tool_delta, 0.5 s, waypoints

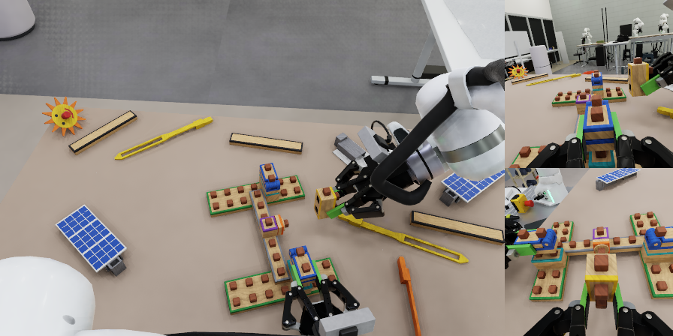R 162 654 436, -83 52 -21, -20 8 98, 31. L 95 650 292, -24 1 97, 97 0 24, 32. Camera 738, 0 77 64, 100 0 0

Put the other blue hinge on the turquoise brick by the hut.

R488502507499503490469 L500500500500500500468
